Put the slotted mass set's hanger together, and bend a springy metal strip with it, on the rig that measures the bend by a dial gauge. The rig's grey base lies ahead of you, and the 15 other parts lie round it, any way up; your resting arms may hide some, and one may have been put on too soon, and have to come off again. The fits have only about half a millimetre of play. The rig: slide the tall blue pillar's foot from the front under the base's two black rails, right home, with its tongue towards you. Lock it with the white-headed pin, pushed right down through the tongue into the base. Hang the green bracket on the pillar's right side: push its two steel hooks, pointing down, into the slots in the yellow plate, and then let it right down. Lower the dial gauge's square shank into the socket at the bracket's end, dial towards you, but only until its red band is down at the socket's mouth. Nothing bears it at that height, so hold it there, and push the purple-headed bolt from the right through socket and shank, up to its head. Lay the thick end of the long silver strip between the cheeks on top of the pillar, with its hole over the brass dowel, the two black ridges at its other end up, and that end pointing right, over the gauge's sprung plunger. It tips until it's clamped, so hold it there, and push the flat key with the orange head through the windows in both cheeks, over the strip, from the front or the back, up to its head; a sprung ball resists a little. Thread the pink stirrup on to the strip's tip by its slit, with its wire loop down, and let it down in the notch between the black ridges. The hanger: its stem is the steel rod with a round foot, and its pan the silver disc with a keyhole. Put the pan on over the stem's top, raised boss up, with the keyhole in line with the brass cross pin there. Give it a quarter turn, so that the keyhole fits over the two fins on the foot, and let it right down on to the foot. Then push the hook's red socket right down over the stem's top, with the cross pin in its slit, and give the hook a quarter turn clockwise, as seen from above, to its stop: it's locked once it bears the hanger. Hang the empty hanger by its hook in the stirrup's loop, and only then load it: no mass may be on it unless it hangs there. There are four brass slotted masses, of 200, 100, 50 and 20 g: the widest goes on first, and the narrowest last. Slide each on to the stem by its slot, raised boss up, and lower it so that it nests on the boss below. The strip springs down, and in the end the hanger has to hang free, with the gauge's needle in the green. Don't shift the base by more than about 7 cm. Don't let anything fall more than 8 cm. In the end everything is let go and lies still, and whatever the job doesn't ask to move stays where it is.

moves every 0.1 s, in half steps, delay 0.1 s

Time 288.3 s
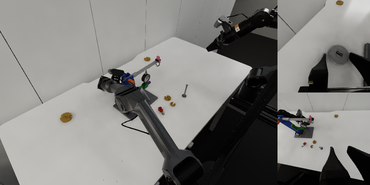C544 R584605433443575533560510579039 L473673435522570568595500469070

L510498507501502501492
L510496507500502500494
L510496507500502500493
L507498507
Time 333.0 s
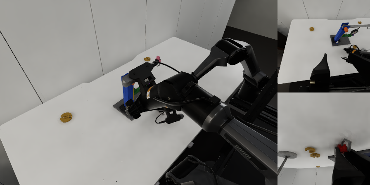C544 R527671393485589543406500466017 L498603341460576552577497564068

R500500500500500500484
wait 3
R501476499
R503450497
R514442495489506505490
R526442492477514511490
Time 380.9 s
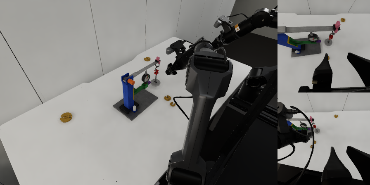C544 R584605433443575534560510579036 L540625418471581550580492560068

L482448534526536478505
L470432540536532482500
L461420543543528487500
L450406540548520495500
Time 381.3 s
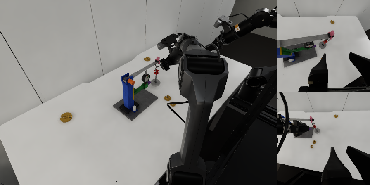C544 R584605433443575534560510579036 L535616422490576565586474544072

L441400537551514501500
L429396530552508508500
L420392524552502511500
L411392514551496515500
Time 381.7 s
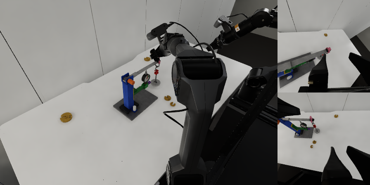C544 R584605433443575534560510579036 L524601426493557582588466532072

L405392505549492519500
L400394494546486522500
L396396487543480525500
L394400477542476526500
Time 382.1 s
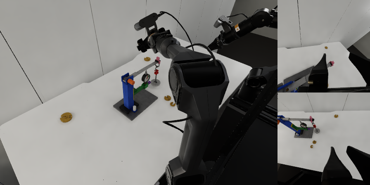C544 R584605433443575534560510579036 L508586425483535592590467529072

L393404470538474528500
L392410460535470530500
L392412451531468529500
L403424449526468527500
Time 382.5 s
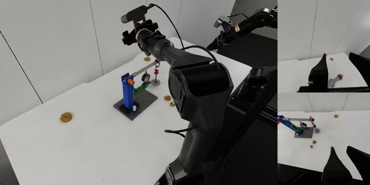C544 R584605433443575534560510579036 L491573419466516593589474537072

L415434449522470523500
L424444453518472522500
L427448451514470520500
L429450446514470520500
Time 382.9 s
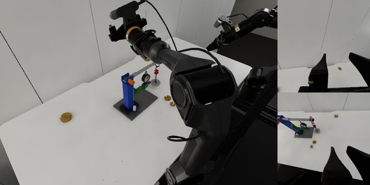C544 R584605433443575534560510579036 L478564412452503588585479548072

L432454444512470519500
L432456438512468519500
L432458435510468519500
L435460435510468519500
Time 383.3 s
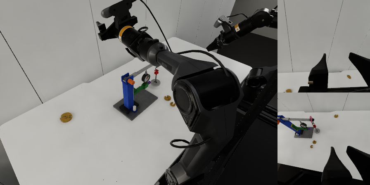C544 R584605433443575534560510579036 L468558403439494579579484559072

L436462431508466517500
L438466430505464517500
L441470430504466516500
L435488435500464511500
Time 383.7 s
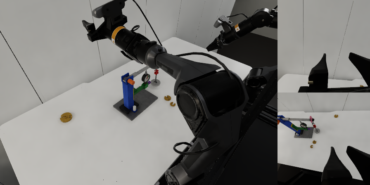C544 R584605433443575534560510579036 L459554393428487568569488571072

L429504438498464507500
L434512449497466506500
L438536473494474500500
L441560499492480494500
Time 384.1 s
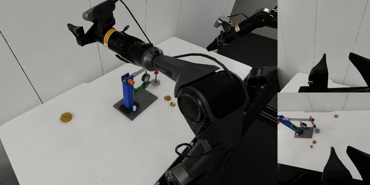C544 R584605433443575534560510579036 L449554384418486556557490581072

L442576512490484490500
L443580516490486490500
L446576516492486489500
L447572515493488490500
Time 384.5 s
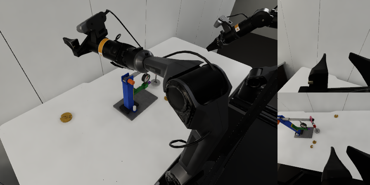C544 R584605433443575534560510579036 L442568387415496552552491585072

L450574512493488490500
L452576510493488490500
L453576512493488490500
L453578509493488490500
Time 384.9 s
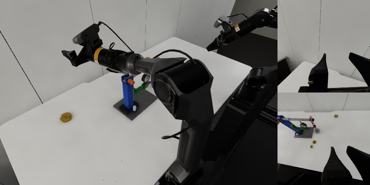C544 R584605433443575534560510579036 L435581390413506549548491587072

L455580505493488490500
L455580502495486491500
L458580499495486491500
L459582498495486491500
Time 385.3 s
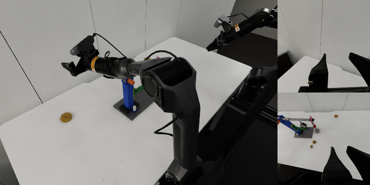C544 R584605433443575534560510579036 L430596391412515545544492590072

L460582496493486490500
L461582494493486490500
L461582491495486491500
L463584491495488491500
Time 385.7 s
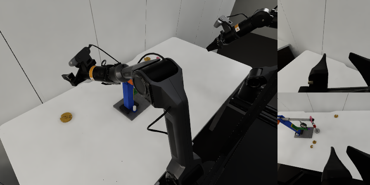C544 R584605433443575534560510579036 L425610391411524539539493592072

L466584488495488491500
L466584485492488491500
L468584484492486491500
L476556487496488496500
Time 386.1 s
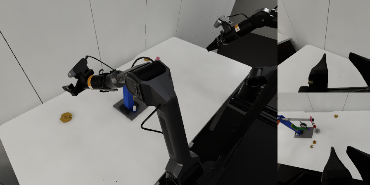C544 R584605433443575534560510579036 L422625390412532534534494594072

L478556485494490497500
L478562483493490496500
L474578478493488493500
L479558481494488497500
